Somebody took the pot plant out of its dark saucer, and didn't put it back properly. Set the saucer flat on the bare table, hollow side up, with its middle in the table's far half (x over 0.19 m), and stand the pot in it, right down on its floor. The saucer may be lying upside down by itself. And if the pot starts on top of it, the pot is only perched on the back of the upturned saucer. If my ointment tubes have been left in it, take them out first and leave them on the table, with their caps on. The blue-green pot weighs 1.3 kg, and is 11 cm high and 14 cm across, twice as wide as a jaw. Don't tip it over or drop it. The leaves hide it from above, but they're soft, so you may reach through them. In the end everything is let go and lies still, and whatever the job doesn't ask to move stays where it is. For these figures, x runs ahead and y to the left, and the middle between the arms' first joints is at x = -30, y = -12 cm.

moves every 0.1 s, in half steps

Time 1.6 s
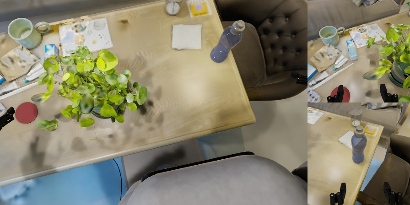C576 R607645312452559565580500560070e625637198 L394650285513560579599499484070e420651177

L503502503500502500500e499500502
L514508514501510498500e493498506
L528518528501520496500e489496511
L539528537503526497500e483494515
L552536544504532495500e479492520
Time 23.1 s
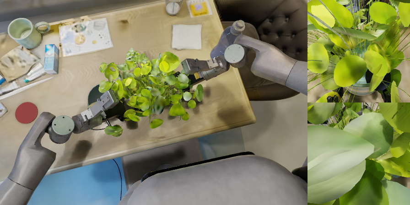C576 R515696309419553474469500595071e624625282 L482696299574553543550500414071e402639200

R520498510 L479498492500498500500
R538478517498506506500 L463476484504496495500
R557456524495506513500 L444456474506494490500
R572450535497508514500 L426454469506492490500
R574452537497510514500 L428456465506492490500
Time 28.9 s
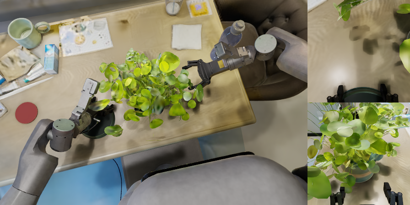C576 R531684316412542477475500597071e632620276 L451715304525578557592500460071e407645195

L488502470
L486500471
L486500469
L487502472
L493502480
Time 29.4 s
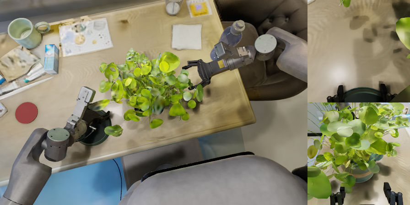C576 R531684316412542477475500597071e632620276 L448715297525579557592500460071e404638190

L493502480
L490498475
L488500470
L488502470
L488502470
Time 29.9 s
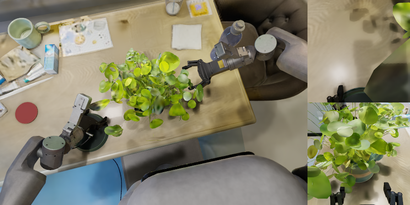C576 R531684316412542477475500597071e632620276 L445715291525578557592500460071e401631187

L488502470
L488502470
L492502477
L492502477
L490500475
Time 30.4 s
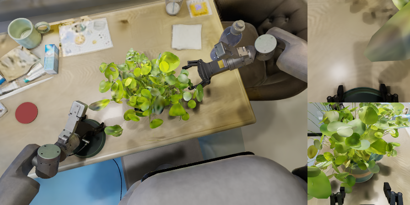C576 R531684316412542477475500597071e632620276 L443715286525578557592500460071e399623186

L490500470
L491502469
L489504468
L489504468
L490504466
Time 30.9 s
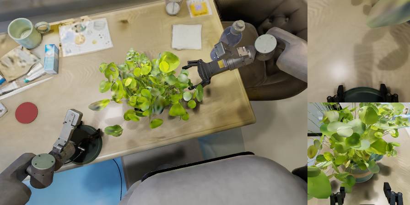C576 R531684316412542477475500597071e632620276 L439714279525578558592500461071e395608191

L495504474
L494506472
L492502471
L489504468
L490502470
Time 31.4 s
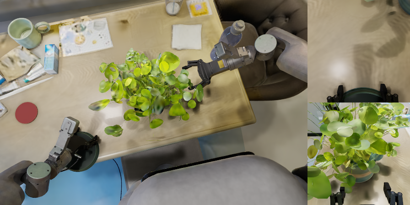C576 R531684316412542477475500597071e632620276 L437715274525578557592500460071e393597202

L490500470
L488500470
L488502470
L493502480
L498472495513500494500
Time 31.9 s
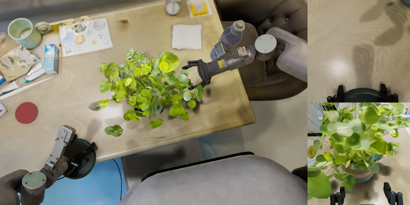C576 R531684316412542477475500597071e632620276 L435714267526577558592500460071e394591206

L500442504528500487500
L493446469521492480485e507468503
L483456438511484472485e507472498
L479458427508480469490
L475460426507480471500
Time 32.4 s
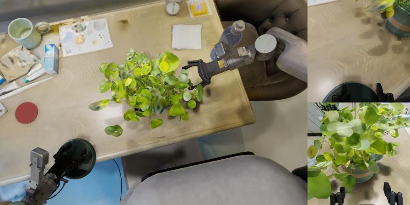C576 R531684316412542477475500597071e632620276 L433699258534558574594483470056e395585207

L478462425506482468500
L478464425506482468500e499504476
L480462426507480471500e499506459
L480458430510478469500
L482458431508480469500
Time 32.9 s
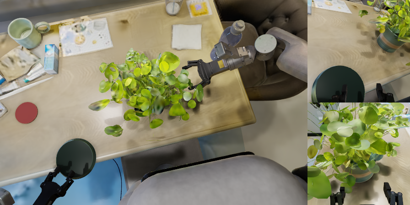C576 R531684316412542477475500597071e632620276 L429689240536543583590459483056e396585200

L480456434510480469500
L489474463507490483500
L496496488
hold
hold
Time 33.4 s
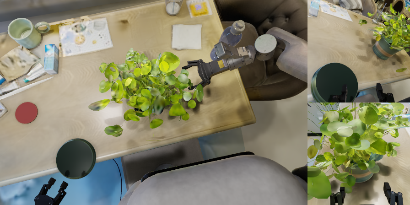C576 R531684316412542477475500597071e632620276 L426684232534535587584448488056e396586193

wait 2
L502502501e500504500
L509508504500502496500e497510501
L521514508498502489500e495520502
L532520510498504482500e492530503
L542526512498506478500e492538503
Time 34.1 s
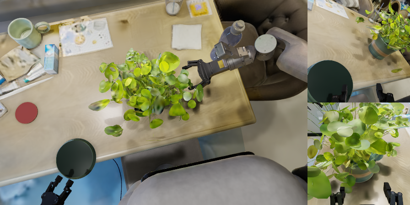C576 R531684316412542477475500597071e632620276 L431687234539532586579440487056e395591194

L550532515497506475500e493546502
L556532515496504471500e494552500
L560532517496502466500e496558494
L563532516495502464500e501560486
L561530515495498464500e504562478
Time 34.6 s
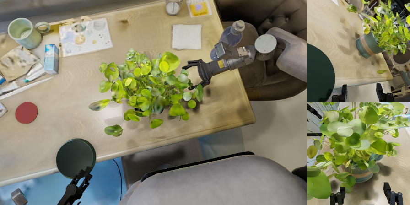C576 R531684316412542477475500597071e632620276 L446695238550523584557419488056e395605191

L555526517495496464500e510562469
L548522519497492464500e516560459
L539520511494488466500e525554447
L526520506493484467500e530548441
L510520502493482469500e535540437
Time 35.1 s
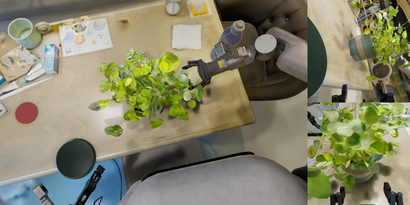C576 R531684316412542477475500597071e632620276 L456701242547511587529404496056e400618180

L493518497491478473500e539530432
L476516489492476477500e542518431
L463516479492476482500e547508430
L449516471491474486500e548498431
L439514463490474487500e550488433
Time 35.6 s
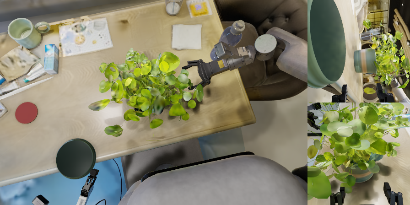C576 R531684316412542477475500597071e632620276 L448704239530510595509401507056e411621163

L434510455488474491500e547480439
L430508447489476496500e544472446
L432504443488478498500e542470454
L436500445490482498500e539470460
L443496448492484499500e534472468
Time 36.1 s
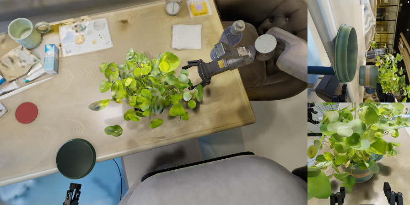C576 R531684316412542477475500597071e632620276 L432705226513517598502401517056e421616151

L453496456493486502500e527474476
L466496465493490502500e519478484
L480496479496496500500e513486490
L491498490e504494495
L497500497
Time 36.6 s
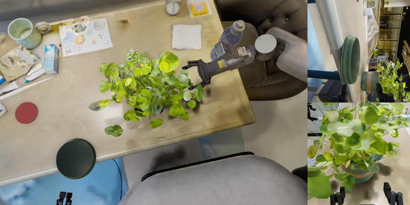C576 R531684316412542477475500597071e632620276 L426704220507520598501402520056e425612148

hold
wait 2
L501510509499500502495
L502518518499500502495
L502520522
L503520520e523528490
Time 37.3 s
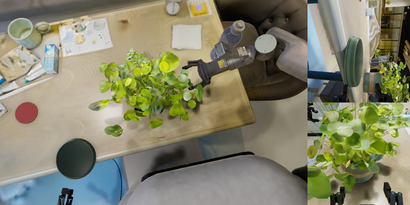C576 R531684316412542477475500597071e632620276 L426707223508521597502402521051e426615148

L503518520e528526487
L498516521
L499518523
L504522523
L504520523
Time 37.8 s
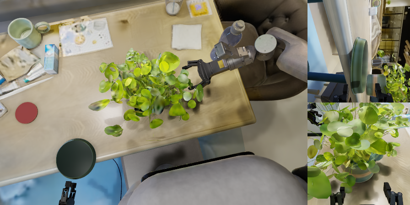C576 R531684316412542477475500597071e632620276 L426712228507521598502402521051e430622147

L503518520
L504512523e516522498
L504508527e517520496
L498504532
L501502535
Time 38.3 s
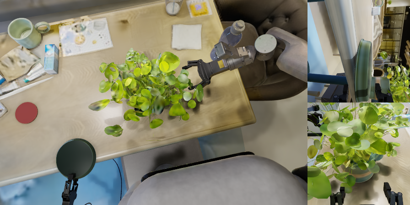C576 R531684316412542477475500597071e632620276 L427716234507521597502402521051e432626148

L504502534
L505500521
L503498510503500499460
L501500503501500498460
L500500500500500500462
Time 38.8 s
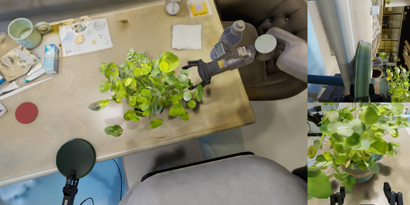C576 R531684316412542477475500597071e632620276 L427715238507520598501402520027e431628148

L500502500500500500474
L500502500500500500474
L500502500498500499474
L500466500
L499432502
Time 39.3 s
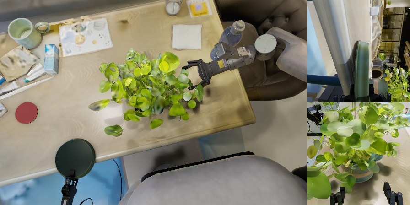C576 R531684316412542477475500597071e632620276 L427711238507521598501402521024e431625147

L496432522502504518490
L493450540504508534479e501472492
L490450554507510537479e505486493
L487450555504508538479
L488450553504508538490
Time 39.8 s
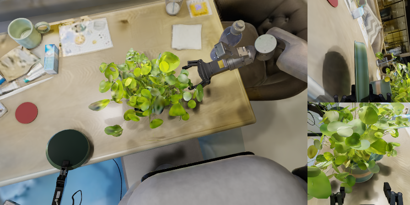C576 R531684316412542477475500597071e632620276 L424700248506522597532407519022e430617146

L492450553507508537490
L492452555507510537490e508502495
L492452555505510536490e513506494
L485448554506508539490
L489448556506508539490
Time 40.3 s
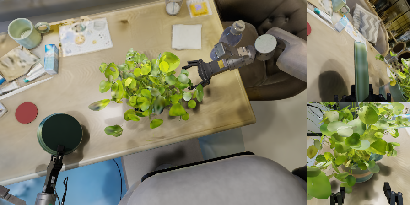C576 R531684316412542477475500597071e632620276 L421691259506522597561422514022e430616145

L492450555507510537490e504514500
L493450555507510537490e511522498
L485448554507508537490
L489448556506510539490
L497466535504506523490e500514504
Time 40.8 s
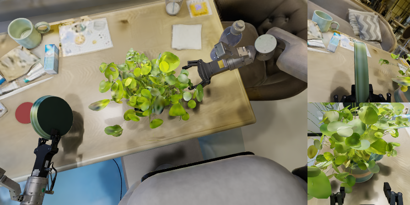C576 R531684316412542477475500597071e632620276 L418680273506522597586449506022e429618147

L505482515504502506490e510514497
L501492503
L503494503
L503494503
L503494503
L504496501
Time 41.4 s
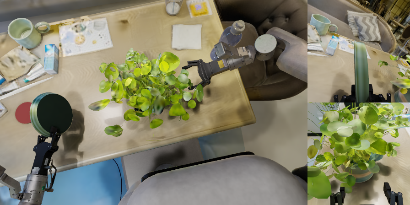C576 R531684316412542477475500597071e632620276 L418679274506521598587450505022e430620146

hold
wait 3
L500502500e497502501
L500504504501502503490e499508504
L501512509502504507490e498516506
L501518513500504511490e496524509
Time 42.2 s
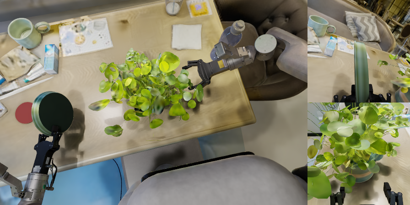C576 R531684316412542477475500597071e632620276 L419679275507520598588452503022e430621147

L504522517501504515490e496530511
L506524524504506519490e496536516
L508528529505506521490e494544521
L511530537506508524490e492548525
L518530541505510526490e492552531
